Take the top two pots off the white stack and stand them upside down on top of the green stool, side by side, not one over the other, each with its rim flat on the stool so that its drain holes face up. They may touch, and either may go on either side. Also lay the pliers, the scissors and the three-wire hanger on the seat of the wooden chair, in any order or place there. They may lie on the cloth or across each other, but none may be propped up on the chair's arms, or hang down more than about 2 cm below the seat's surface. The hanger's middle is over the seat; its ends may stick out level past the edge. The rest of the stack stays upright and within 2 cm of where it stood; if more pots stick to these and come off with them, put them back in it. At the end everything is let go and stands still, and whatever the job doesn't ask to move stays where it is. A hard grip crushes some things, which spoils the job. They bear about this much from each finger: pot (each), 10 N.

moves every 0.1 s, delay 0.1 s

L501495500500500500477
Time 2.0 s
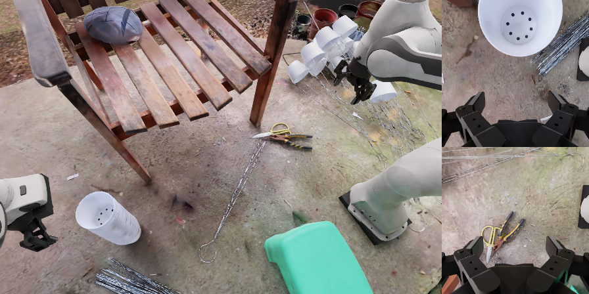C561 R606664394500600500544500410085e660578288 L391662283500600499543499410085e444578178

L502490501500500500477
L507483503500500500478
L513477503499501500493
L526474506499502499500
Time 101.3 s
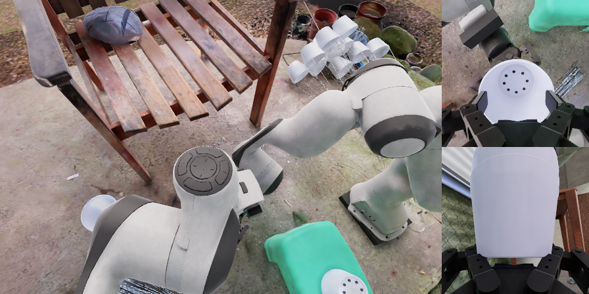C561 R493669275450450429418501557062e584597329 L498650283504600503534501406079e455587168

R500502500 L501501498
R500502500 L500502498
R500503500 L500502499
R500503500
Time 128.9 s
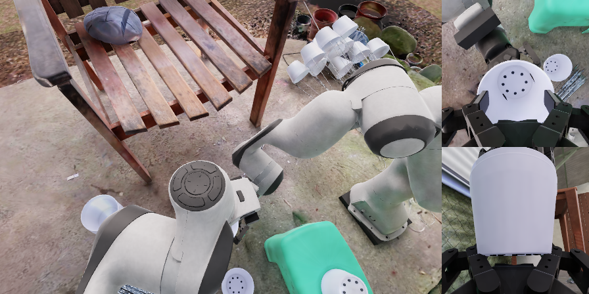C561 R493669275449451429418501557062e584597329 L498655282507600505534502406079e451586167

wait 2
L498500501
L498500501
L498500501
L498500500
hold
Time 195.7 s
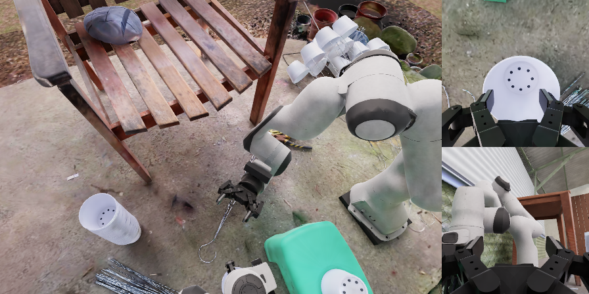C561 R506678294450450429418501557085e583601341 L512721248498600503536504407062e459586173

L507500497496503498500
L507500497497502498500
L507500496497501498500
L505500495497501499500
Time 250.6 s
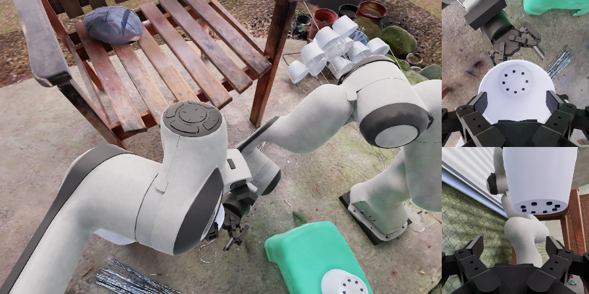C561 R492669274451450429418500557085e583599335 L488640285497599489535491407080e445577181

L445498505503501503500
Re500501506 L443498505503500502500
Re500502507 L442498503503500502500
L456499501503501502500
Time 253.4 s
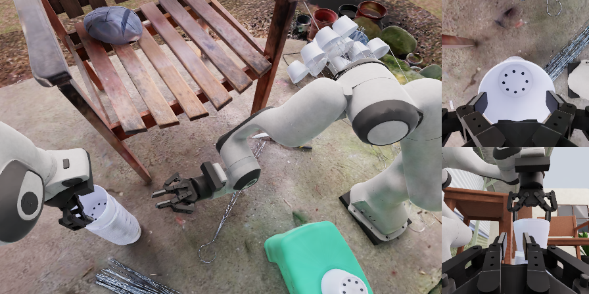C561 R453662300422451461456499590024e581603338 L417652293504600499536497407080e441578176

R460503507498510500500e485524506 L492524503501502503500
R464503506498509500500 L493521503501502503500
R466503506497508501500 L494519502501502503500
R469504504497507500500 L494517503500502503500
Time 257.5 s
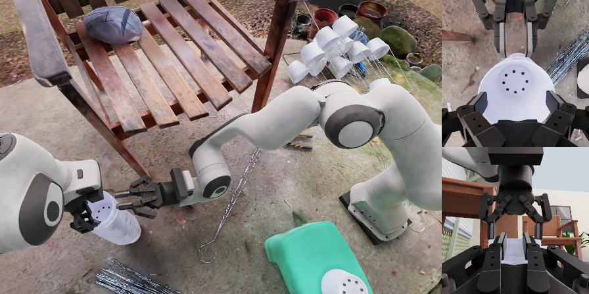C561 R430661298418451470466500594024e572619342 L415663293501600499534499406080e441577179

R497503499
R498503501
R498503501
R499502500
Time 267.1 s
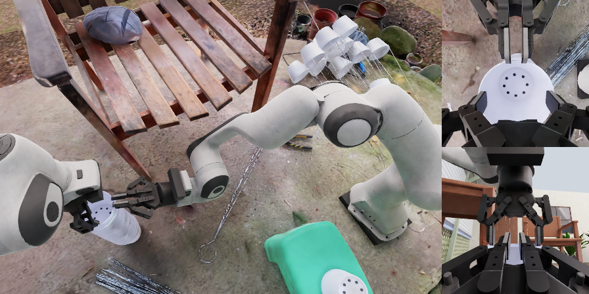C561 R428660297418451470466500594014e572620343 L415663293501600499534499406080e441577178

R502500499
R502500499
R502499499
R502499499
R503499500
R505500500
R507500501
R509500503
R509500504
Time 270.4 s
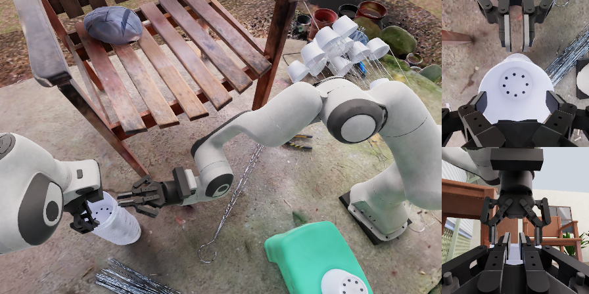C561 R432660298418451470466500594014e574617344 L415663293501600498534498406080e441577179

R498506500 L499508501
R497507499 L499508502
R496507499 L499507503
R496507499 L499507503
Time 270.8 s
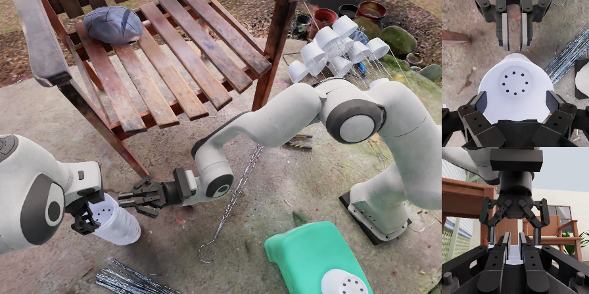C561 R432662298418451470466500594014e573618344 L415665292502600497534497406080e440577179

R496506499 L499506503
R496504499 L499505503
R495503499e497510503 L499504503
R495502499e497509503 L499504503
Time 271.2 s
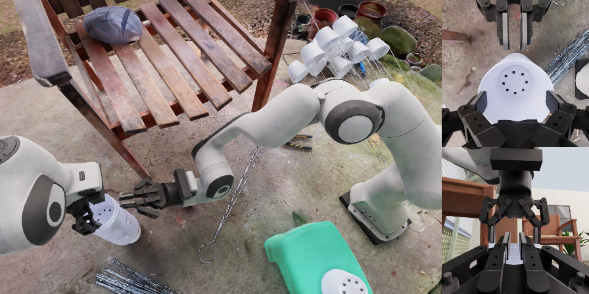C561 R432663298418451471466500594014e573619344 L415666293501600498534497406080e440577179

R495501499 L500503502
R496501500 L500502502
R497501500
hold
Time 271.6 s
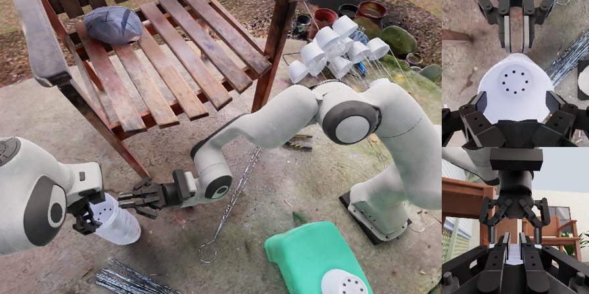C561 R431663298418450471466500594014e572620345 L415666293501600499534498406080e440577179

hold
hold
hold
hold
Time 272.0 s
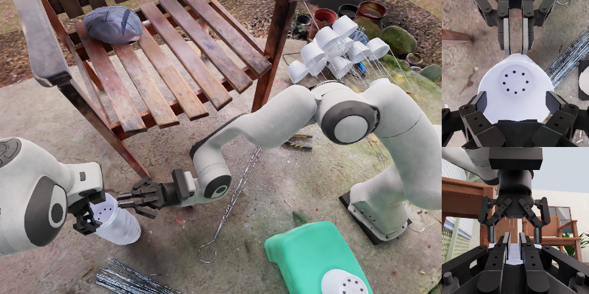C561 R431663298418450471466500594014e572621345 L415666293501600499534499406080e440577179

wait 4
R500500499
R499500499
R498500498
R497499498
R497499498
R497499498
R498500498
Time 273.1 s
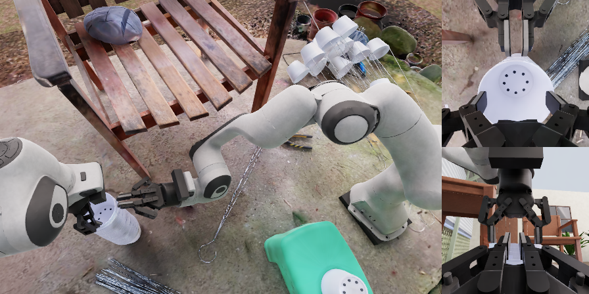C561 R430663298418451470466500594014e572621345 L415666293501600499534499406080e441577179

R498500498
R498500498
R498500498
R498501498
R499501498
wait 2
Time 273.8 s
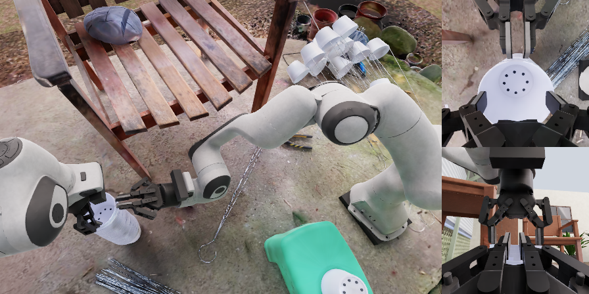C561 R430663297418451470466500594014e572621344 L415666293501600499534499406080e441577179

R500502501
R500502501
R500502501
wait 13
R499502501
R499502501
R498502500
R498502500
R498502500
R498502500
R498502500
R498502500
R498502500
R498502500
R498502500
R498502500
R498502500
R498502500
R498502500
R498502500
R498502500
R498502500
R499502501
R500503501
R502503501
R503503502
R503503502
R503503502
R502503501
R501503501
R500503501
R499503500
R498503500
R497503500
R497503500
R497503500
R497503500
R497503500
R497503500
R497503500
R497503500
R497503500
R497503500
R497503500
R497503500
R497503500
R497503500
R497503500
R499502500
R500500500
R502500501
R504499502
R505500502
R505501502
R505502502
R505503502
R505503502
R505503502
R505503502
R505503502
R505503502
R505503502
R505503502
R505503502
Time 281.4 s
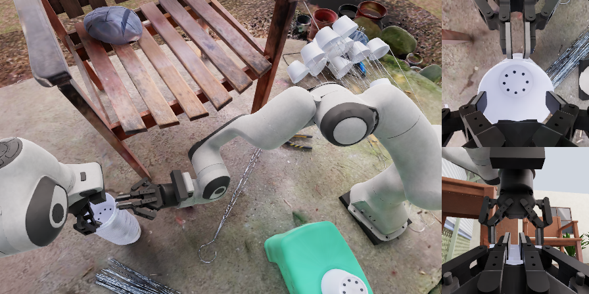C561 R430663297419450470466500594014e572622344 L415666293501600499534499406080e441577179

R505503502
R505503502
R505503502
R505503502
R505501502
R505499502
R505498502
R504496502
R504496502
R504496502
R507496503
R510496504
R511498504
R512499505
R512501504
R511500504
R510494501
R508490500
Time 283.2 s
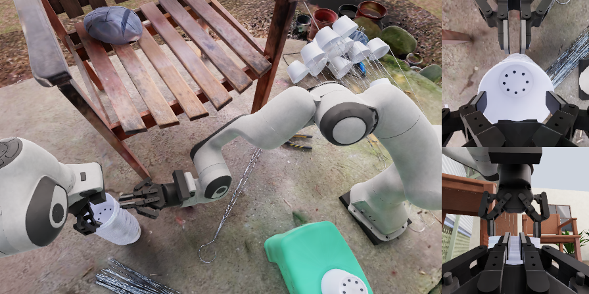C561 R431667299418452470466500594014e572622345 L415666293501600499534499406080e441577179

R508488499
R508488499
R508488499
R508488499
R507489500
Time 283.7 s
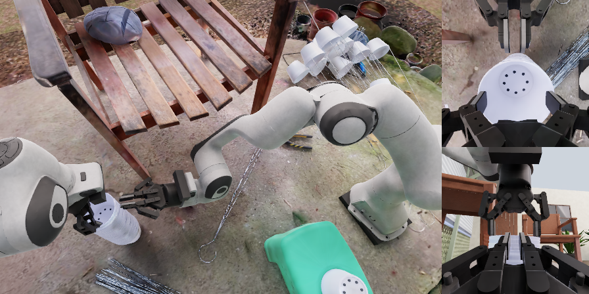C561 R431666299418451470466500594014e572622345 L415666293501600499534499406080e441577179

R506490500
R505491500
R503494499
R502497499
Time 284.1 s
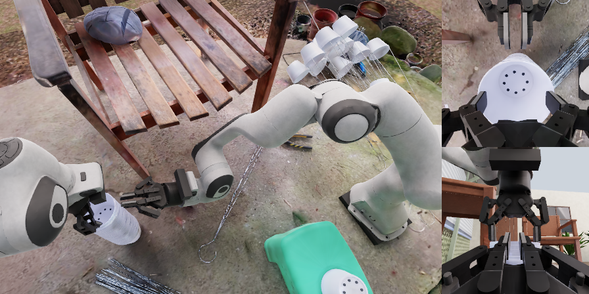C561 R433663299418450471466500594014e573620346 L415666293501600499534499406080e441577179

hold
R499503499
R498503500
R498502500
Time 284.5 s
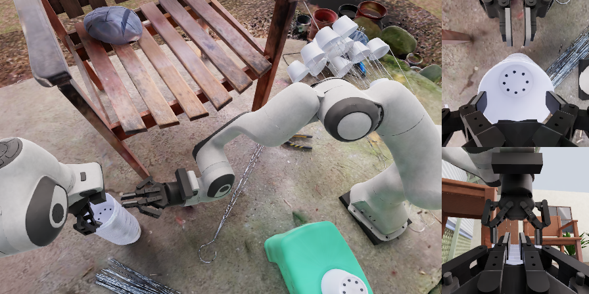C561 R433663298418451470465500594014e573619346 L415666293501600499534499406080e441577179

R498502501
R498502501
R496502500
R495502499
R493502499
R492501498
R491501498
R489501498
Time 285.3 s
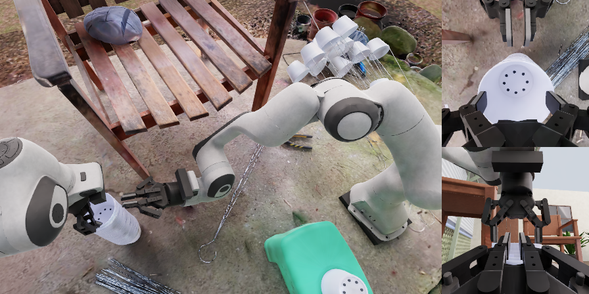C561 R433664298418451470465500594014e573619346 L415666293501600499534499406080e441577179

R490501497
R490501497
R491501497
R491501496
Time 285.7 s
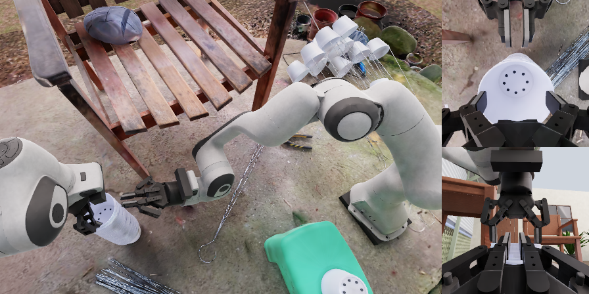C561 R433663299418451470466500594014e573619346 L415666293501600499534499406080e441577179

R491501496
R491501496
R492501497
R494502498
R496502500
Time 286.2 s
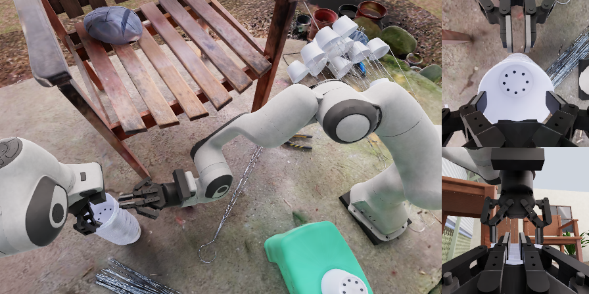C561 R431663298418451470466500594014e573620345 L415666293501600499534499406080e441577179

R499502501
hold
hold
R502498500
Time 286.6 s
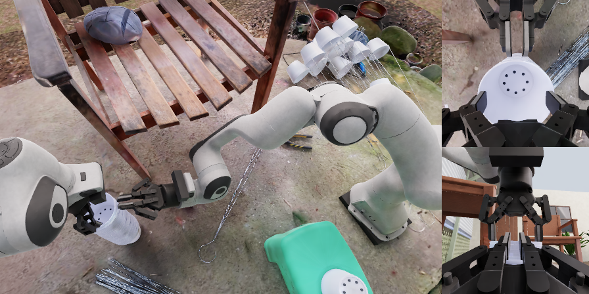C561 R430664298418451471466500594014e572622345 L415666293501600499534499406080e441577179

R502498500
R502498500
R502498500
R502498500
R502498500
R502498500
R502498500
R502499500
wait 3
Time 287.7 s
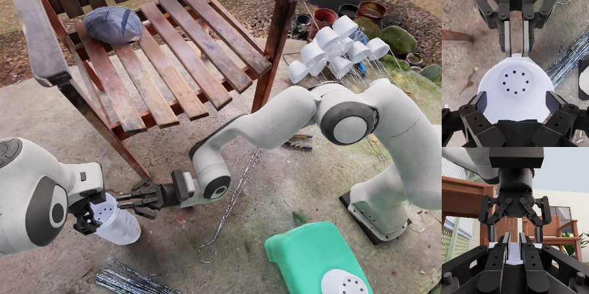C561 R430664298418451470466500594014e572622345 L415666293501600499534499406080e441577179

R502501500
R502501499
hold
hold
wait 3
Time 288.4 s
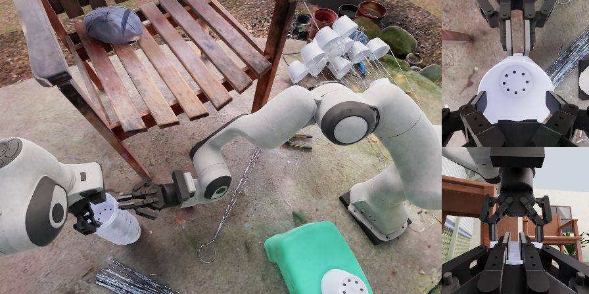C561 R431664298418451470466500594014e572621345 L415666293501600499534499406080e441577179

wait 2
R499500501
R498499501
R497499500
R496499500
R496499500
R495499500 L500499500
R495499500
R495499500
R495499500
R495499500
R495499500
R495499499
R496501499
R496502499
R497504500
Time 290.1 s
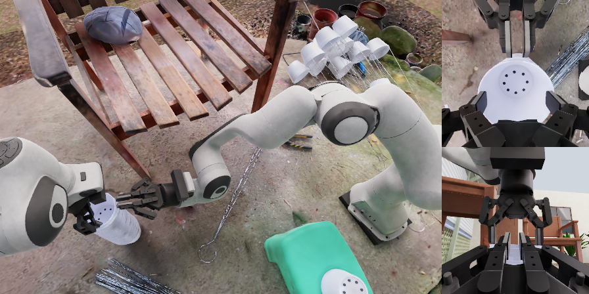C561 R430663297419450470466499594014e572621344 L415666293501600499534499406080e441577179

R498504501
R498503501
R498503501
R499502501
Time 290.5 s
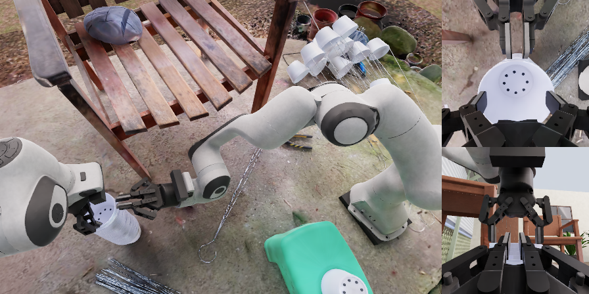C561 R430663297418451470466500594014e572621344 L415666293501600499534498406080e441577179

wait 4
R500499500
R499499499
hold
R498499499
R498499499
R497499499
R497500499
R497500498
R498500498
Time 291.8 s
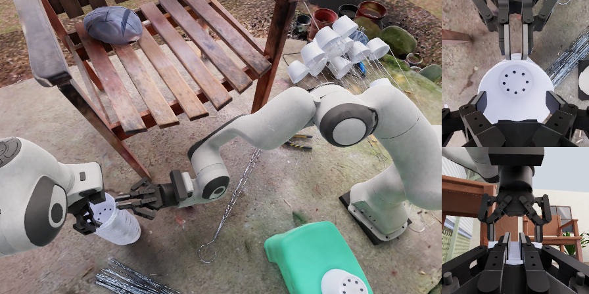C561 R429664298418451470466499594014e571622344 L415666293501600499534498406080e441577179

R498500498
R498500498
R498500498
R498500498
R498500499
R498500499
R498500498
R498500498
R498500499
R498500499
R498500499
R498500499
R498500499
R498499498501500501500
R498499498502500501500
R498499498504500502500
R498499498506501502500
R498499498507501503500
R498499498508501503500
R498499498509501504500
R499499498510501504500
R499499498510501504500
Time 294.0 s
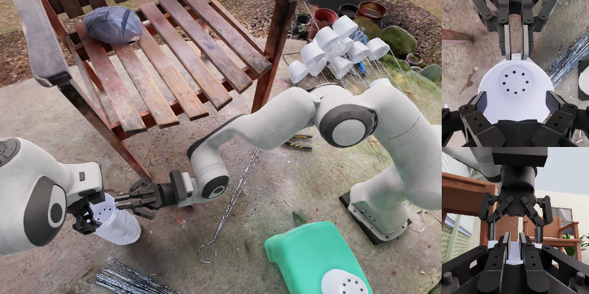C561 R429664298419450468467494594014e571622344 L415666293501600499534499406080e440577179

R499499498510501504500
R499499498510501503500
R499499498509501503500
R499499498508501502500
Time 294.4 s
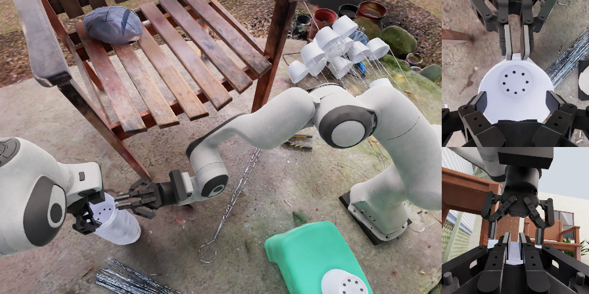C561 R429664297420450466467488594014e571622343 L415666293501600499534499406080e440577179

R499499498506501502500
R499499498506500501500
R499499498505500501500
R499499498505500501500
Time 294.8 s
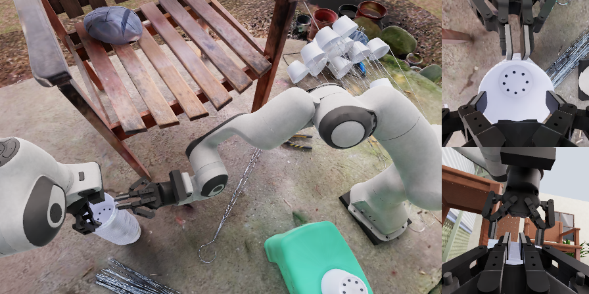C561 R429664297420450466468487594014e571623343 L415666293501600499534499406080e440577179

R499499498505500501500
R499499498505500501500
R500500498505500501500 L502501500
R500500497504500501500 L502501500
R500500497504500501500 L502501500
R500500497504500501500 L502501500
R500500497504500501500 L502501500
R500500497504500501500 L502501499
R500500497504500501500 L502501500
R500500497505500501500 L502501499
R500500497507499502500 L502501500
R500499497508499502500 L502501499
R500499497509498503500 L502501499
R500499497510498503500 L502501499
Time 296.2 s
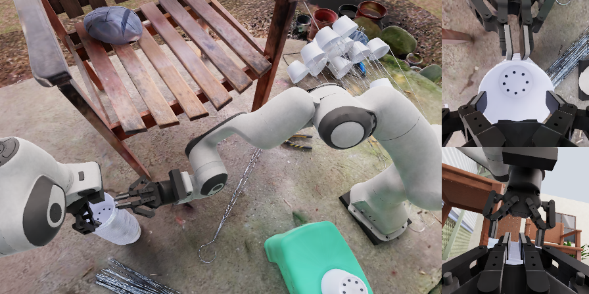C561 R429663298421450464467484593014e571623343 L415666293501600499534499406080e440577179

R500499497510498503500 L502501499
R500500497509498502500 L502502499
R500500496509498502500 L502502499
R501500496508499502500 L502502499
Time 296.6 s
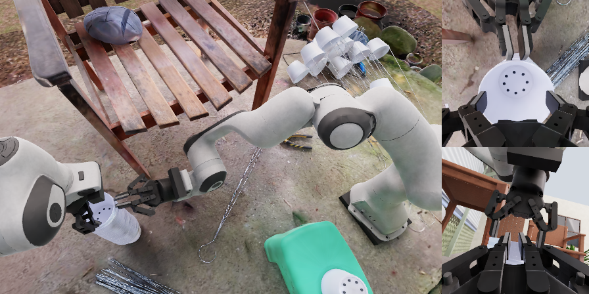C561 R429663298423451459466478591014e571623343 L415666293501600499534499406080e440577179

R501500496506499501500 L502502499
R501500496505500501500 L502502499
R501500496505500501500 L502502499
R501500496505500501500 L502502499
R501500496505500500500 L502502499
R501500496505499500500 L502502499
R501500496505499500500 L502502499
R503500496505499500500 L502501499
R504499497505500500500 L502500499
R508499498503500500500 L502499499
R511498500501500499500 L502498499
R515498501496500497500 L502495499
R519498503492500495500 L502493499
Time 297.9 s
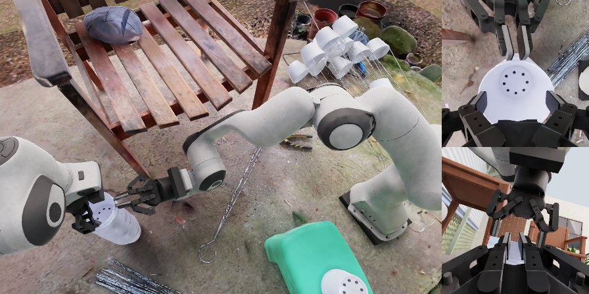C561 R429663298424450458465476591014e571623343 L415665293501600499534499406080e440577179

R520497505490501494500 L501493499
R521496507489502494500 L500492499
R522496508489502494500 L499492497
R522494509489502495500 L498493496
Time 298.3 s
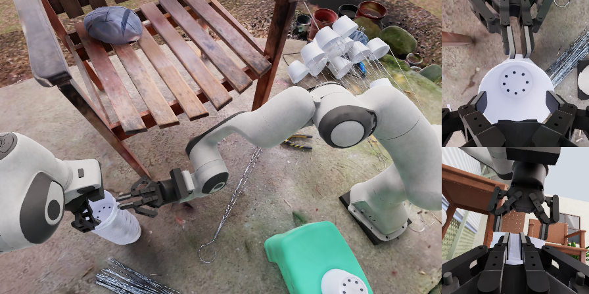C561 R431664298422450463464487593014e572622344 L416663294501600499533499406080e440577179

R520493509492501496500 L498493496
R517493508495501497500 L498492496
R515492507497501498500 L497494496
R513492507 L497497496
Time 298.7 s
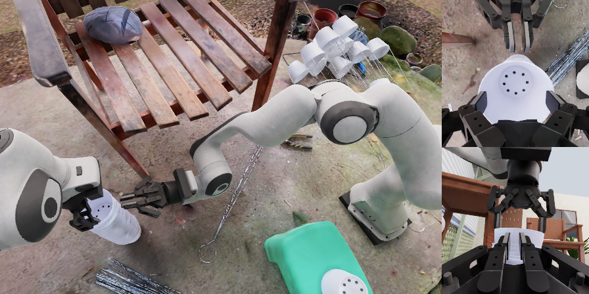C561 R432664298421450465464493593014e573621345 L416660294502600499533498406080e440577179

R513492506 L497499496
R513493506 L497501495
R513496503 L497501495
R512501499 L497501495
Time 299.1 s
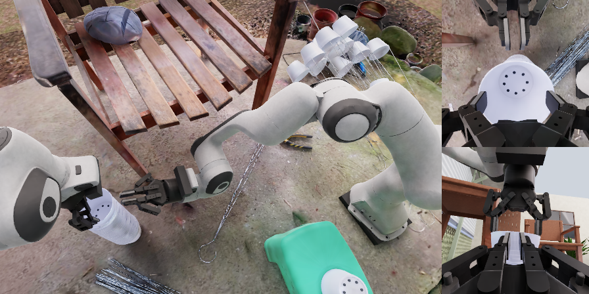C561 R433661301421449468466494594014e574619346 L416660294502600499533498406080e440577179

R510506496 L497501496
R506509494 L497501496
R502508496 L497502497
R499505498 L496502497
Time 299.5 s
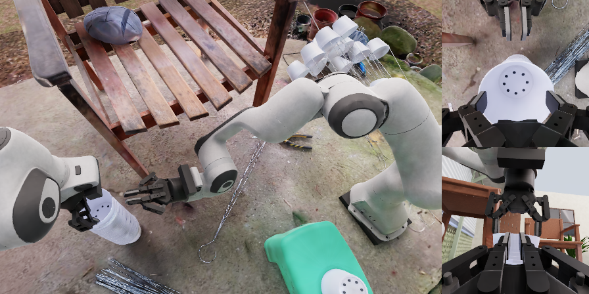C561 R436662300420451467465495593014e575616347 L416660294501600499534498406080e441577178

R497501500 L496502498
R496500501 L497502499
R496500501 L497501500
R496500501
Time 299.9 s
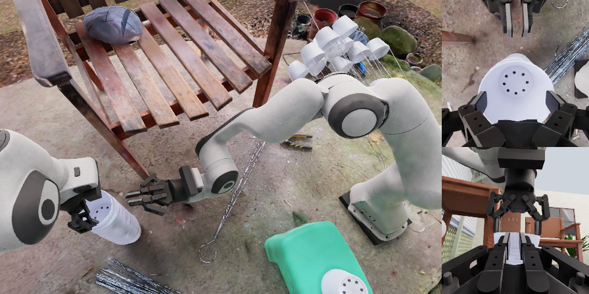C561 R437662300419451467464495593014e575616347 L416660293501600499534498406080e441577178

R496501501
R496501501
R496501501
R497502500
R497502500
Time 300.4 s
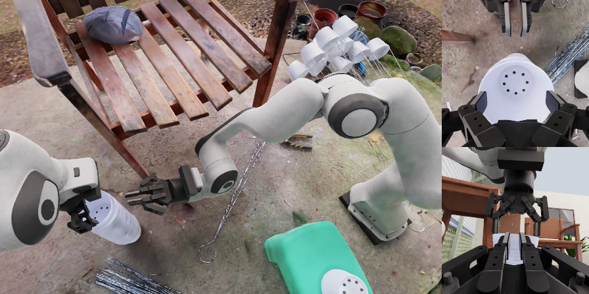C561 R436662300420450467465495594014e575616347 L415660293501600499535498406080e441577178

R498502499
R499501498
R500500497
R500499497
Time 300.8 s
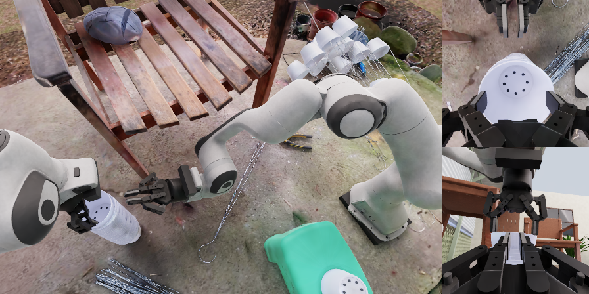C561 R436663301419450468466495594014e575617347 L415660293501600499534498406080e441577178

R500499497
R500499498
hold
hold
